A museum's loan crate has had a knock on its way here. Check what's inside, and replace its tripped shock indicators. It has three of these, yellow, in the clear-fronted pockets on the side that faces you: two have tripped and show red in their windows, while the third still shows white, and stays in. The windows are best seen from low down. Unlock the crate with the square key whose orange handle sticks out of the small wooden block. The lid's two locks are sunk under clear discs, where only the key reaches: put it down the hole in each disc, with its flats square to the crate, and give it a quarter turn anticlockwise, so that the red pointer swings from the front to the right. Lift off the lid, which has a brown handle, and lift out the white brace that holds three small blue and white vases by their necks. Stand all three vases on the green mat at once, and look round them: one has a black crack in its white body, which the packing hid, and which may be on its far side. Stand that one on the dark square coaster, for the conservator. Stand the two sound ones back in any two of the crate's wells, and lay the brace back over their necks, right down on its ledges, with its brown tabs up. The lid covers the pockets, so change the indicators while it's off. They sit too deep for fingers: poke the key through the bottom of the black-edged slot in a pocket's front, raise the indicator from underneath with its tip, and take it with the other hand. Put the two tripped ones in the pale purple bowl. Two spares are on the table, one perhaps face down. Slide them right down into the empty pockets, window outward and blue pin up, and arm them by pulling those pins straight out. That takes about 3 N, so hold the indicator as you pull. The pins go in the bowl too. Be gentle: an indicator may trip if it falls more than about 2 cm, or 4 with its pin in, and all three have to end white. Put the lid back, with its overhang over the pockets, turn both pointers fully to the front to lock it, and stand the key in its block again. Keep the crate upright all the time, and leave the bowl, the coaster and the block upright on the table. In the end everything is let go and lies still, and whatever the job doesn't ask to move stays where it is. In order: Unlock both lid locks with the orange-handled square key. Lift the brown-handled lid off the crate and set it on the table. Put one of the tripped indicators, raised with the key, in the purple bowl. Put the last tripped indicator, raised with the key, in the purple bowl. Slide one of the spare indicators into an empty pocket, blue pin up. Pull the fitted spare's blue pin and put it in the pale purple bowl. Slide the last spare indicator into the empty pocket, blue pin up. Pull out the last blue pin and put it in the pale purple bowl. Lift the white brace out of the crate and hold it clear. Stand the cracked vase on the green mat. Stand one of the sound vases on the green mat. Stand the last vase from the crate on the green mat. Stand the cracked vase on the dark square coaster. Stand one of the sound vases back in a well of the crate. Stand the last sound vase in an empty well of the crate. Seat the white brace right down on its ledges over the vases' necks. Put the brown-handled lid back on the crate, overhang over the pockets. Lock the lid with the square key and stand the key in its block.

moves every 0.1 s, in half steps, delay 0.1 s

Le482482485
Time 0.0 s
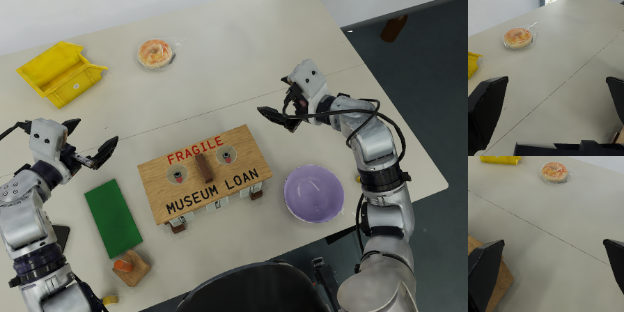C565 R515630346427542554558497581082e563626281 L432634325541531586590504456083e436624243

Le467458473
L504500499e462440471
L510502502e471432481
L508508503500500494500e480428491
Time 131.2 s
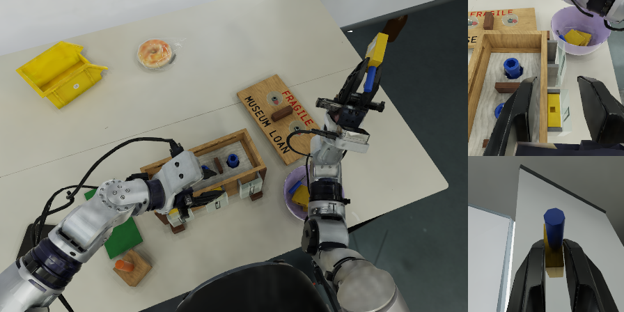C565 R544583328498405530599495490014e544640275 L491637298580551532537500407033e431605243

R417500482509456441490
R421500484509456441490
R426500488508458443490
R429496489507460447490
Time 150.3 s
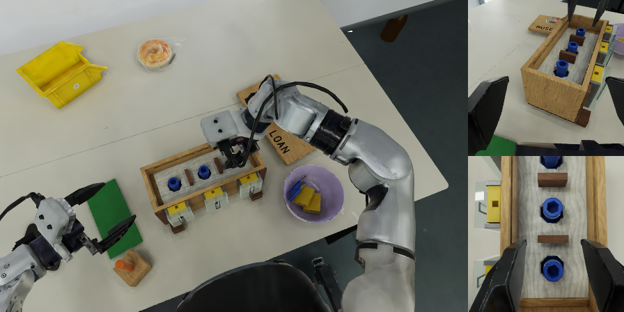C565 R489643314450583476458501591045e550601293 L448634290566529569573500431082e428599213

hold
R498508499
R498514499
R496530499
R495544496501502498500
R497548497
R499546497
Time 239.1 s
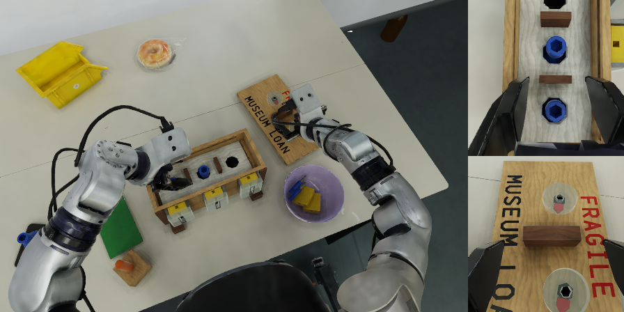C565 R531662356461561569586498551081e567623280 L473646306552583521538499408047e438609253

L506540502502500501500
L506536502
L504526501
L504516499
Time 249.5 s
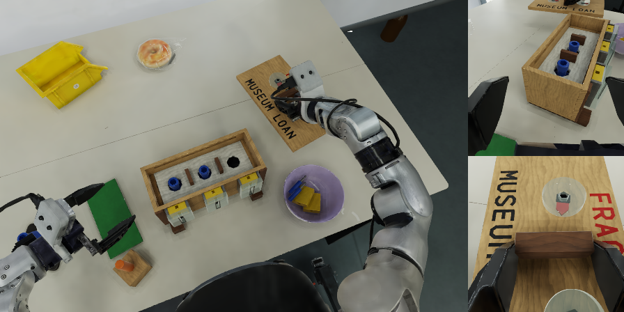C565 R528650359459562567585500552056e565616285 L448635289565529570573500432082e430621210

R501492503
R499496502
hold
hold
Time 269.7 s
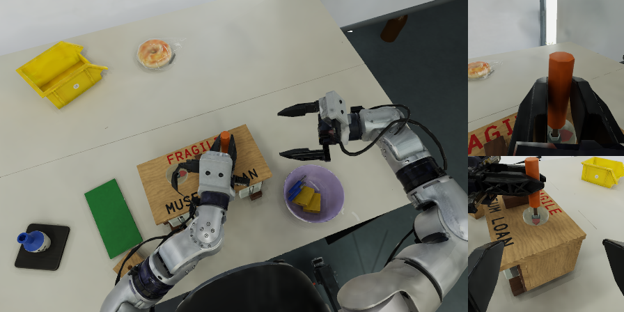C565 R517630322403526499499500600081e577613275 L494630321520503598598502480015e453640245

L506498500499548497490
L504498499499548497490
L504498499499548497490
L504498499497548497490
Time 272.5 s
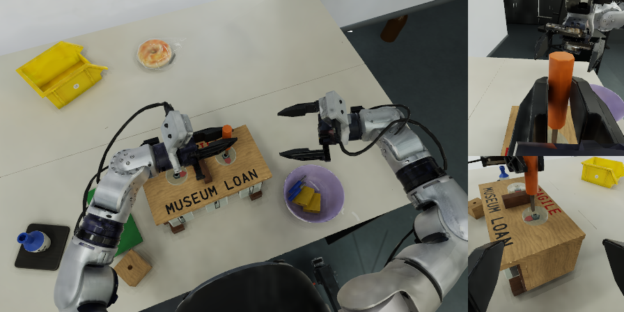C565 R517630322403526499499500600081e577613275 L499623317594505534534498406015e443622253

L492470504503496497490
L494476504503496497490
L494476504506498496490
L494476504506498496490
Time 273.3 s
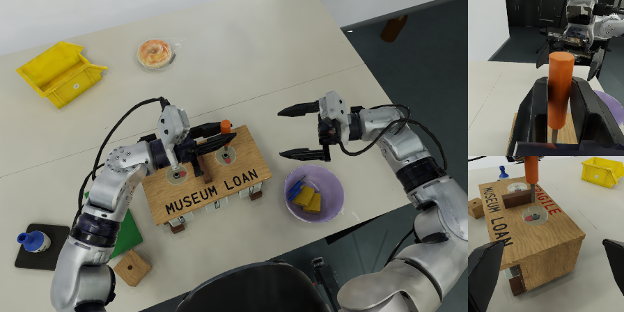C565 R517630322403526499499500600081e577613275 L499620318594503535535499406015e443621254

hold
hold
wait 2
L499498497500496500490
L498496495500492500490
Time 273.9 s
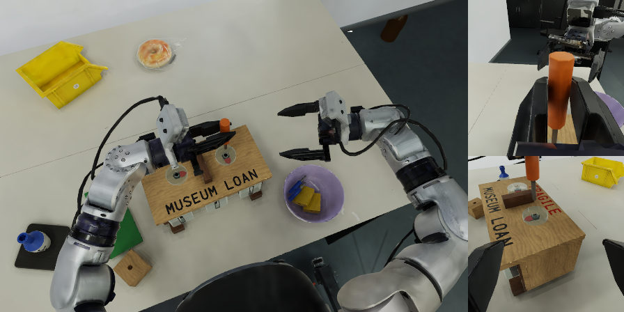C565 R517630322403526499499500600081e577613275 L498619318593502536536500407015e442621253

L498490487497480501490
L499488480497470501490
L493482472497458501490
L488480468499452502490
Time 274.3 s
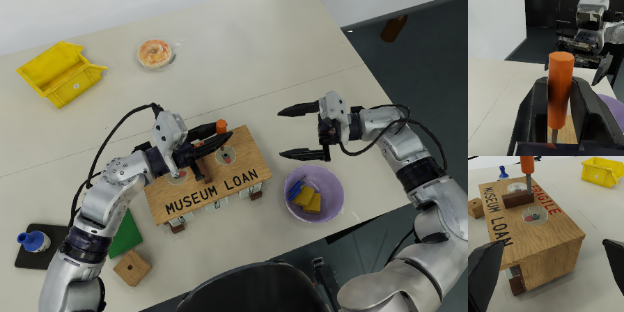C565 R517630322403526499499500600081e577613275 L496617316585503553553499415015e438622247

L462486469499444502490
L441496474499438502490
L415506482499430502490
L400512487501428503490
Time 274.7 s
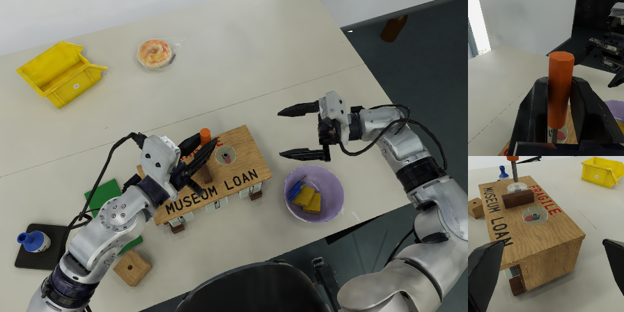C565 R517630322403526499499500600081e577613275 L485616312558505581581500442015e434625237

L410514490501428503490
L424510491504430501490
L454506492504436499490
L473512492502438501490
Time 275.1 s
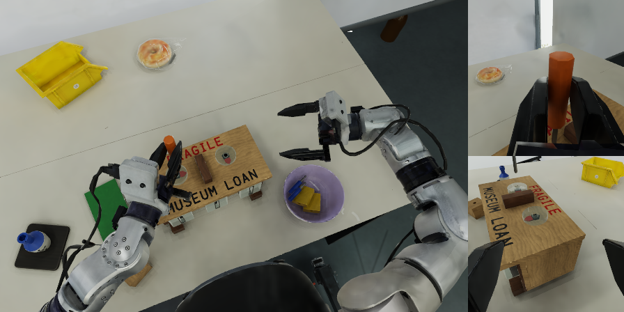C565 R517630322403526499499500600081e577613275 L472618311523504597597500476015e434628232

L488520493501444503490
L490524492501448504490
L491528495500462506490
L496526494500474506490
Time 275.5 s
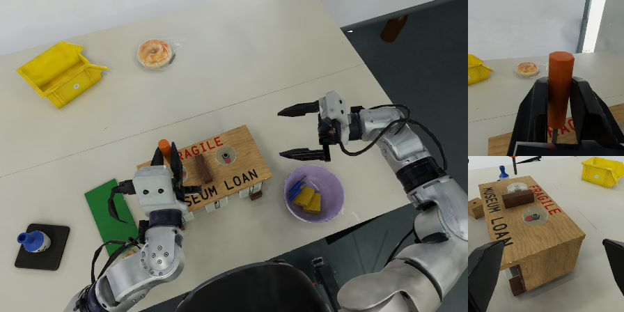C565 R517630322403526499499500600081e577613275 L469619310491502600600499509015e440634238

L495524496498486506490
L499522497497494503490
L499518497
L501514498
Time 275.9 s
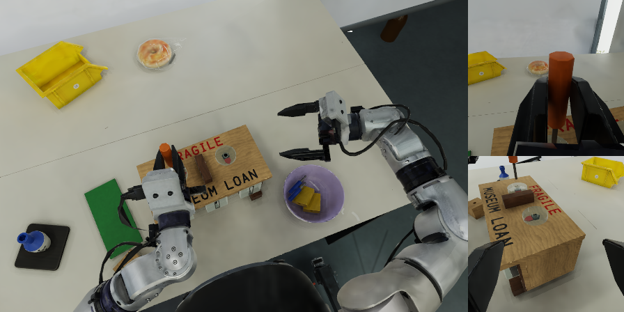C565 R517630322403526499499500600081e577613275 L468622310483502598599501517015e443636239

L501510498
L501510498
L501510498
L501510498
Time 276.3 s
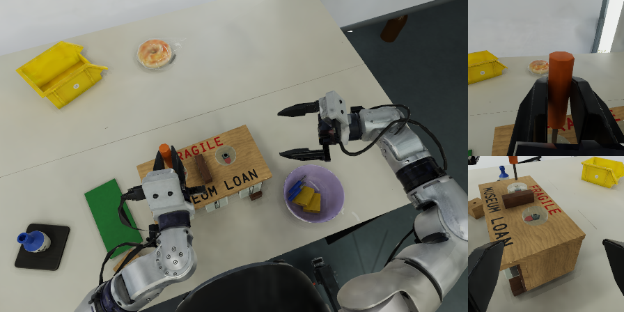C565 R517630322403526499499500600081e577613275 L468622310482502598598501518015e443637239

L503506499
hold
hold
hold
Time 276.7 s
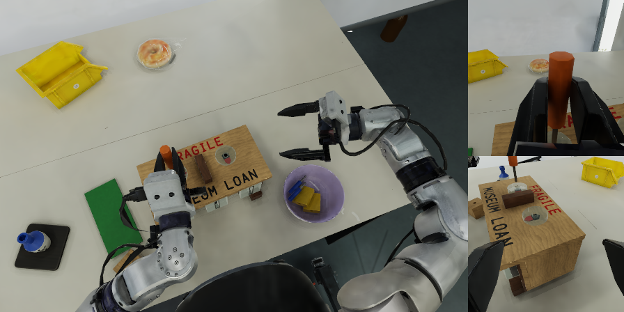C565 R517630322403526499499500600081e577613275 L469623309482503598598501518015e444637239

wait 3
L500504500
L500508500
L500510500
L500510500
L500510500
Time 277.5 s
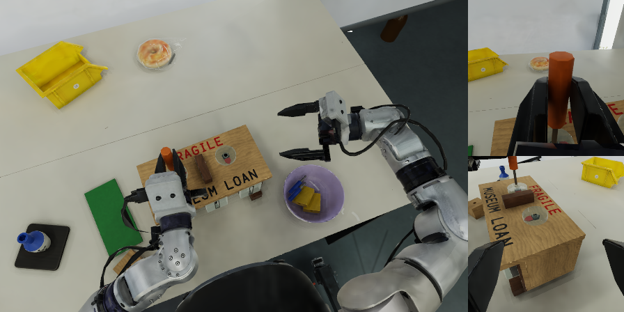C565 R517630322403526499499500600081e577613275 L468625309482503598598502518015e444638238

L499510502
L499508502
L500508500
L500510500
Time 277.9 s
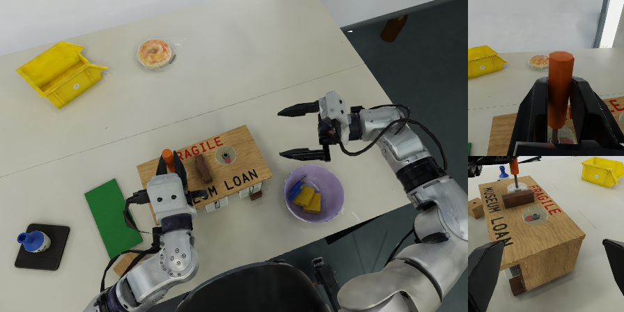C565 R517630322403526499499500600081e577613275 L468627309482503598598502518015e444639236

L500512500
L498510499
L498510499
L498506499
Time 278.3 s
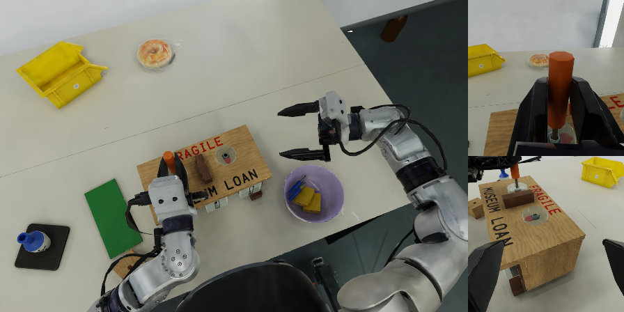C565 R517630322403526499499500600081e577613275 L469629309482503598598501518015e444639235

hold
hold
hold
hold
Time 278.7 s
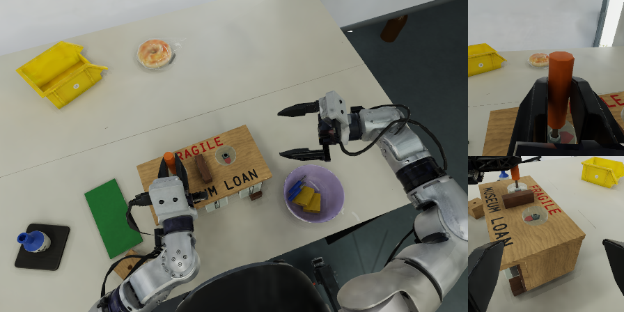C565 R517630322403526499499500600081e577613275 L469629309482503598598502518015e444640235

hold
hold
L500498500500504500490
L502498501500508500490
L502498501501520498490
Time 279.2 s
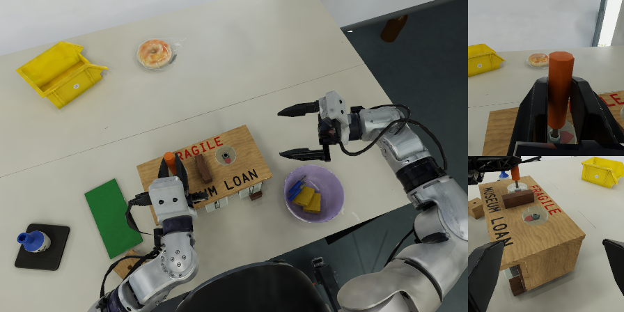C565 R517630322403526499499500600081e577613275 L469629309484503599599502516015e443639234

L503498499501528498490
L504496499501538498490
L504496499501542498490
L506496500501544496490
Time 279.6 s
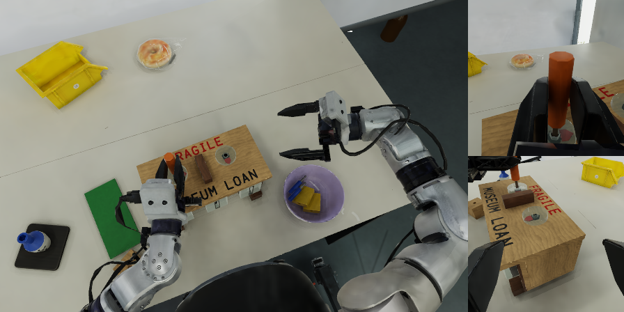C565 R517630322403526499499500600081e577613275 L470630309507503600600502493015e437635228

L506498500499544496490
L504496501499546497490
L504496501501548498490
L502496501501548498490
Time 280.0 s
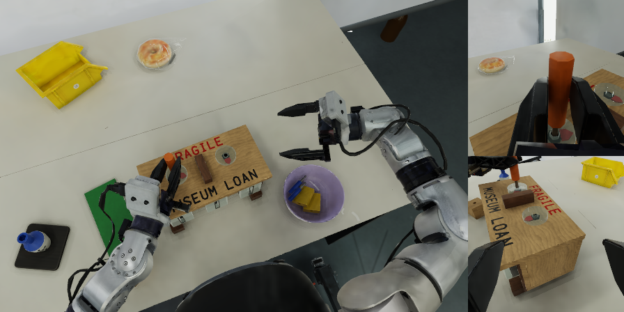C565 R517630322403526499499500600081e577613275 L471630309530503595595502470015e433630224

L503496499501546496490
L503498499499546497490
L501498498499546497490
L501498496499548497490
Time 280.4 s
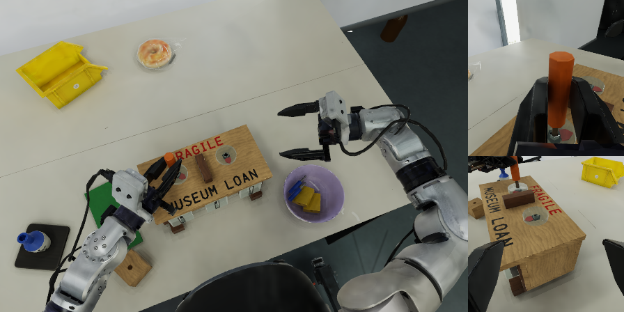C565 R517630322403526499499500600081e577613275 L473630309557503582582501443015e431626224

L501498496499546497490
L499498496499546497490
L499498496499546497490
L499498496499548497490
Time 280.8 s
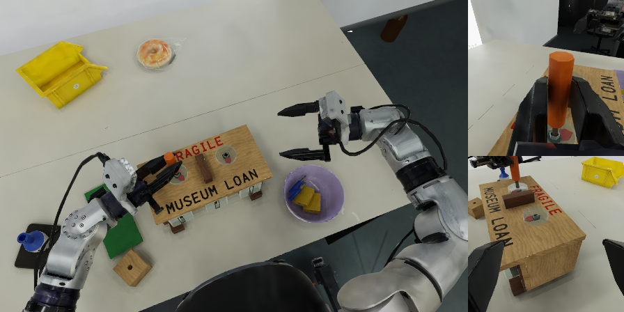C565 R517630322403526499499500600082e577613275 L474630308580503560560501420015e432625231

L499498496499548497490
L500498494499546497490
L500498494499546497490
L499498496499542497490
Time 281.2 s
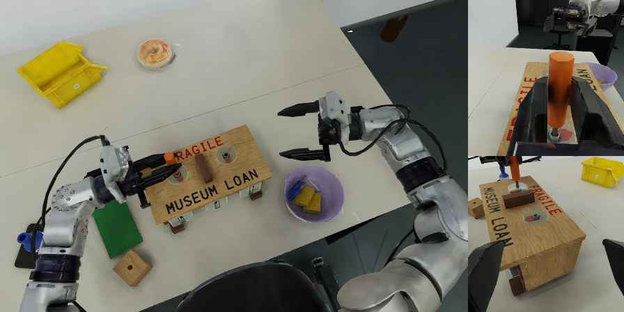C565 R517630322403526499499500600082e577613275 L475630307593503537537500407015e434624240

L498498495499538497490
L499498496499526497490
L499498497499518497490
L501496498501510498490
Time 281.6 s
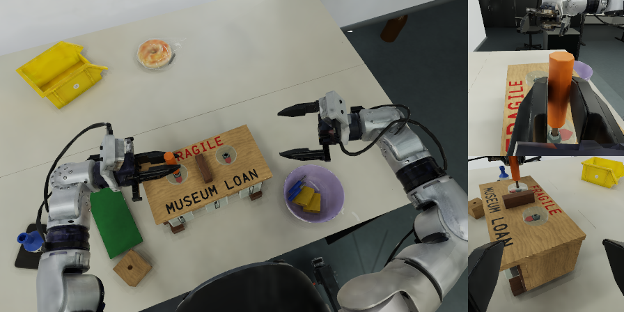C565 R517630322403526499499500600082e577613275 L475629306598502517517500402015e439622250

hold
L500496500499498497490
L500496500498492499490
L499494502498484499490
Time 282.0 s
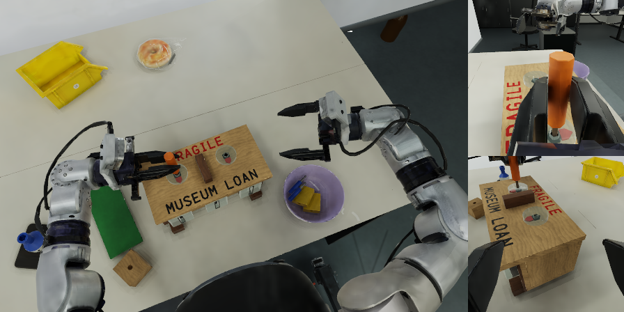C565 R517630322403526499499500600082e577613275 L475629306599502516516501401015e439620250

L499492502499478497490
L499480502499482497490
L500468500499490497490
L499450502
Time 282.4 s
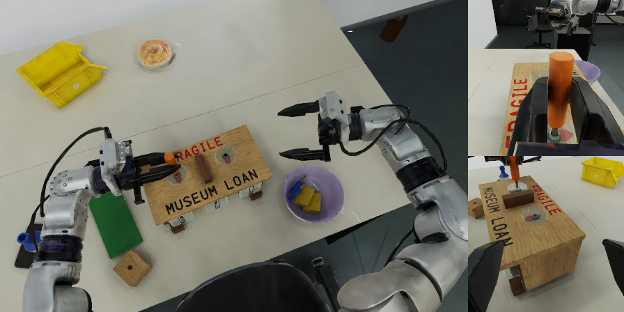C565 R517630322403526499499500600082e577613275 L475629307596504527527499404015e435621245

L498434499
L500438500504500495490
L499450502504498495490
L499464502506498496490
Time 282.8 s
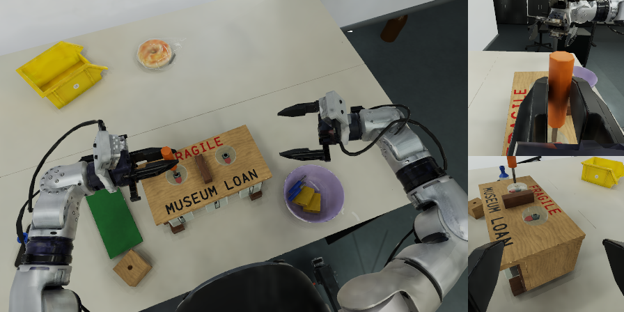C565 R517630322403526499499500600082e577613275 L475623306596504527527497404015e434617244

L497472503505500498490
L499476504505500498490
L497480503505498498490
L497482503
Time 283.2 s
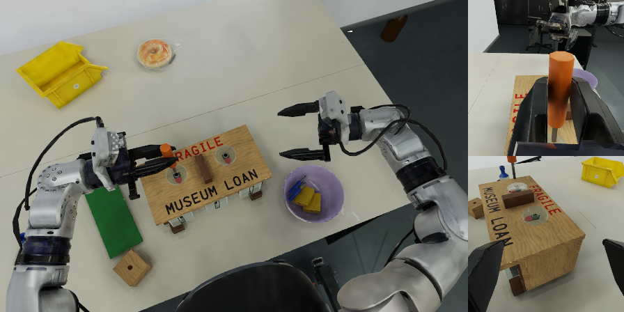C565 R517630322403526499499500600082e577613275 L475621306596504527527498404015e433617244

L497482501506500496490
L497484503
L499488504
L502494501
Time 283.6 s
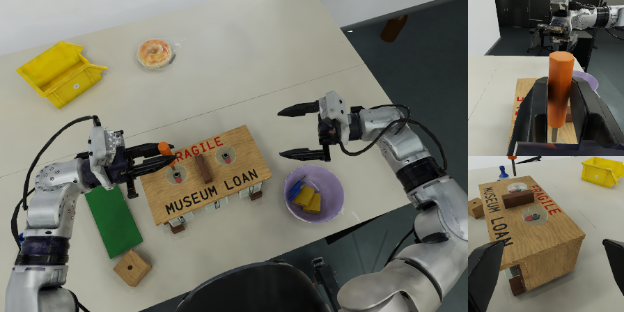C565 R517630322403526499499500600082e577613275 L474619307596502528528499404015e433616244

hold
hold
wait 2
R506500513500506500500 L496500494503496497490
R511500528500512500500 L490502488507490492490
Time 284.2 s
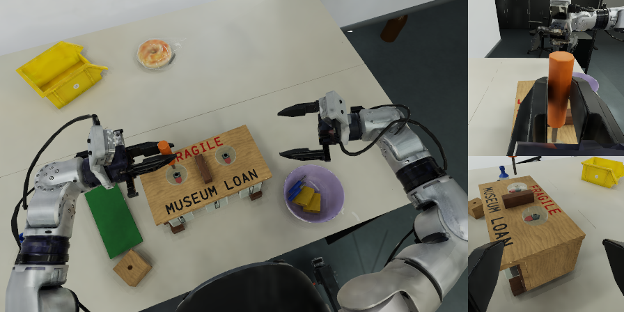C565 R517630323403526500500500600082e577613275 L475619306596501528528500404015e433618242

R524498562501526498500 L475502470517476483490
R535500590499540497500 L465498457527464474490
R544504606498548495500 L453494442531450473490
R548508607496550494500 L444488439532440476490
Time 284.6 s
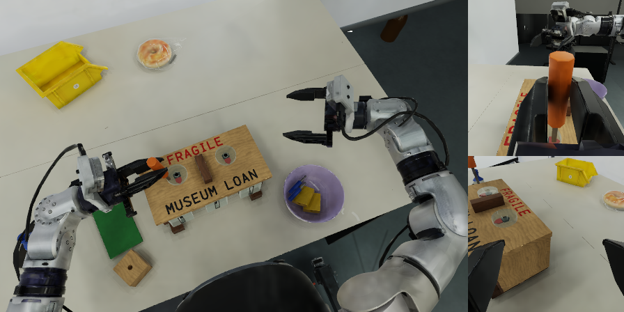C565 R521627335405526516516499599082e575612277 L469622301589488544544502410015e431622231

R538510582496538494500 L432490437523430483490
R529512555495526496500 L427492439517424487490
R516512525495512496500 L432502437507422494490
R507510511497506497500 L439512435500424500490
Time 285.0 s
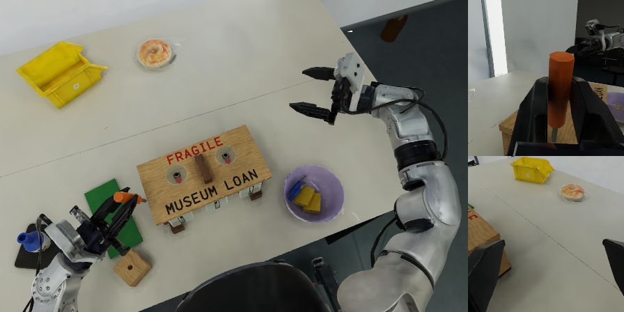C565 R528627348410527536537500593082e571612281 L455625290558475577580501440015e432623208

R499510502 L459532432487430506490
R498508499 L475550429476432506490
R497508497 L494566430469442508490
R497508497 L505572434467450509490
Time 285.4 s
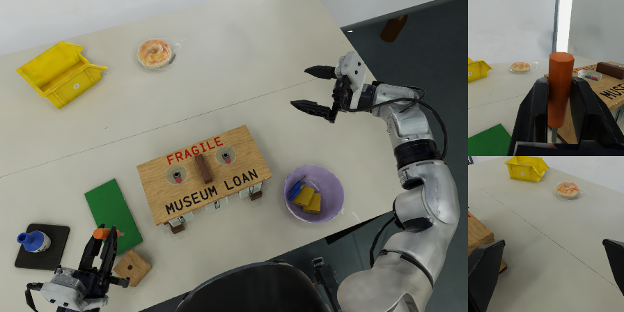C565 R528628349411527537539500592082e571612282 L445636276512490599599498488015e438616191

R498506499 L509566452474466507490e543508454
R500504500 L513560464479480505490e538516467
L510546478486492503490
L512536485489500500490
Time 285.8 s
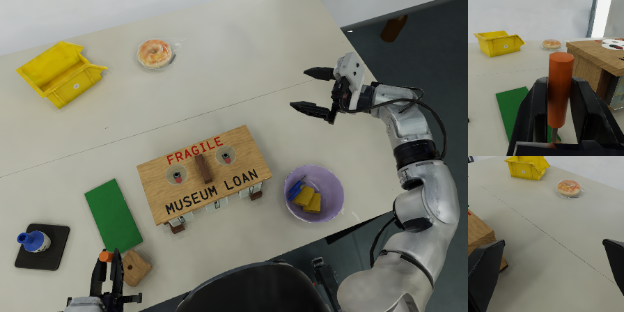C565 R528628349411528537538500592082e571612282 L444644270495499600600501505015e443617184

L510528489490502498490
L512520490492502499490
L512518490492502499490
L512516491494502500490
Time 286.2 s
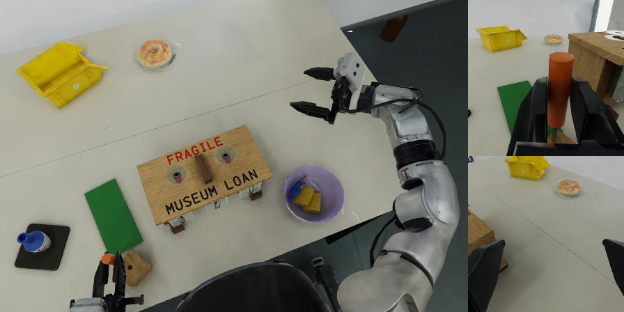C565 R528628349411528537539500592082e571612282 L444646270494500600600501506015e444618184

L512514491494502498490
L510516489492502497490
L509512493494502498490
L506506496
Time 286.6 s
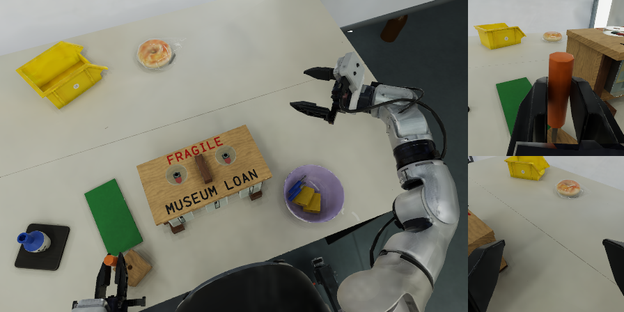C565 R528628349411528537539500592082e571612282 L445647269494502600600501506015e445618183

L504502499
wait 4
L501502498
hold
L498504499
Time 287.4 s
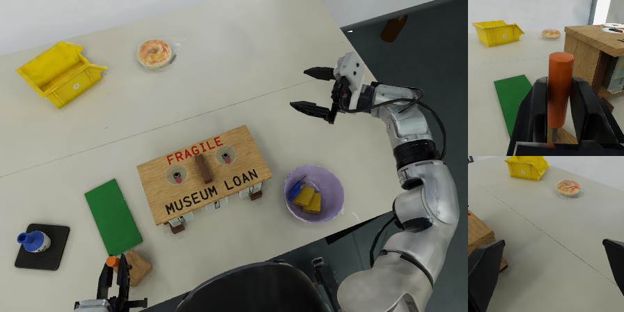C565 R528628349411528537539500592082e571612282 L446648268495503600600501505015e445618183

L498504499
L498506499
hold
hold
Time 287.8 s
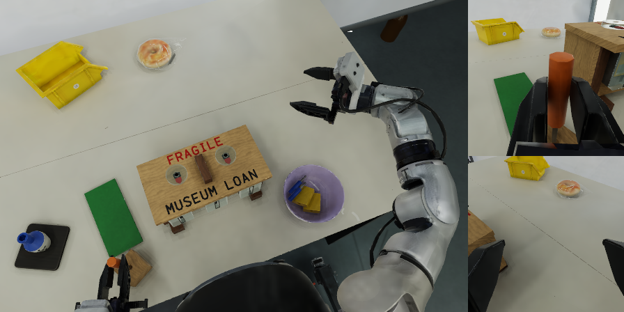C565 R528628349411528537539500592082e571612282 L446649268495504600600501505015e445618183

hold
hold
hold
hold
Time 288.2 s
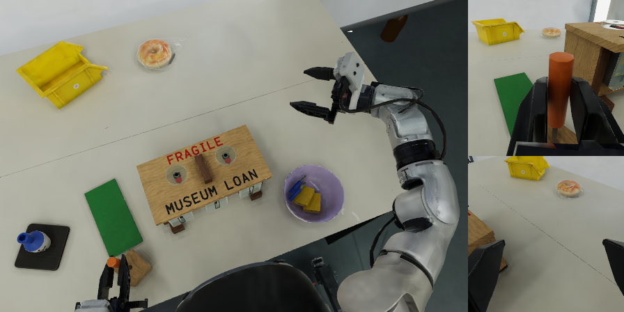C565 R528628349411528537539500592082e571612282 L446649268495503600600501505015e445619183

hold
L502500501
L502500501500502500490
L503502499
hold
L500506500
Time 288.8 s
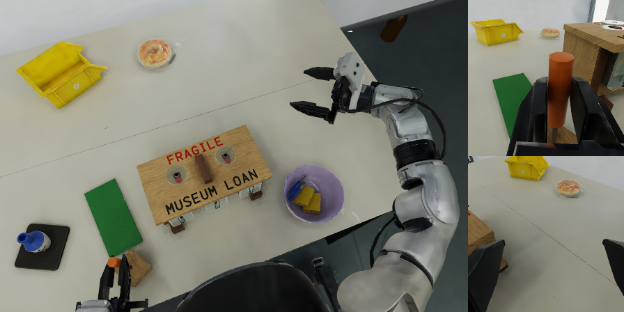C565 R528628349411528537539500592082e571612282 L446649268496503600600501504015e445619183

L500508500
L500512500
L501514498
L501520498
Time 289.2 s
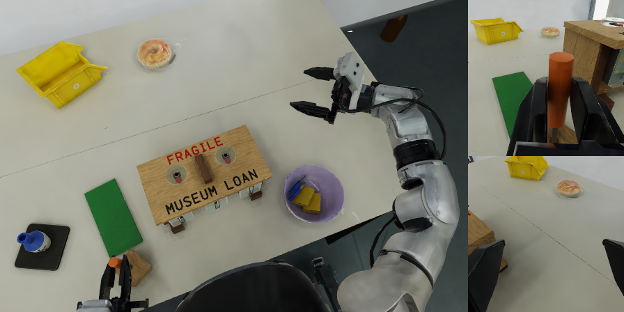C565 R528628349411528537539500592082e571612282 L446650268496503600600501504015e445620184

L501526498
L500530500
L501532498
L501526498
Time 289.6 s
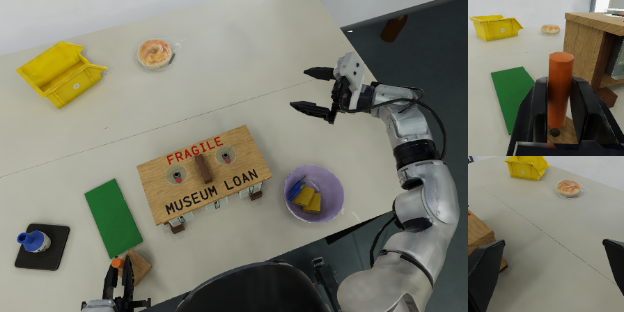C565 R528628349411528537539500592082e571612282 L446655269496503600600501504015e447624184

L501520498
L501510498
L501506498
hold
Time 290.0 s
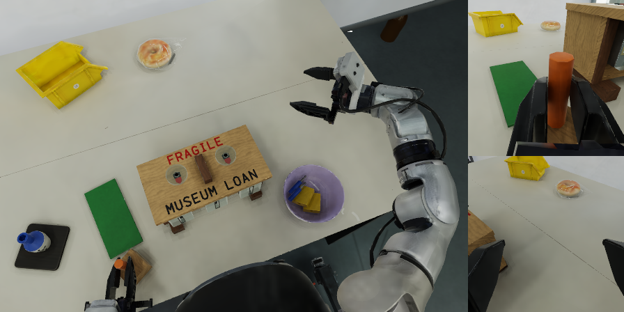C565 R528628349411528537539500592082e571612282 L446657268496503600600501504015e448626185

hold
hold
hold
L502500501498500499528
L502500501498500499528
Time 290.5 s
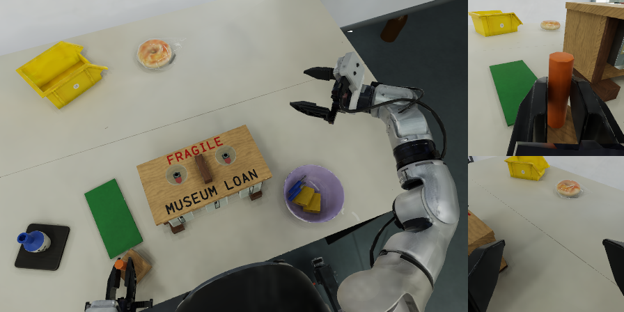C565 R528628349411528537539500592082e571612282 L446657268496503600600501504018e448626185

L502500501498500499520
hold
hold
hold
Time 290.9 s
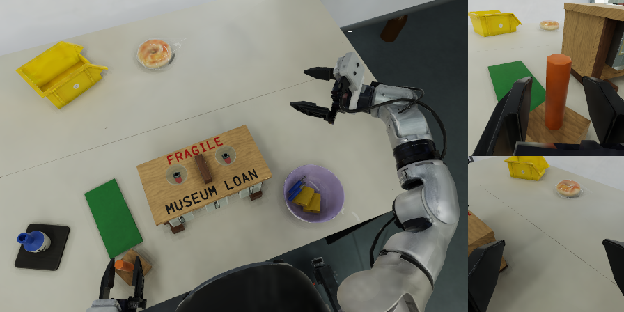C565 R528628349411528537539500592082e571612282 L446657268496504600600501504041e448626185

hold
L498500495
L497498490
L498492482
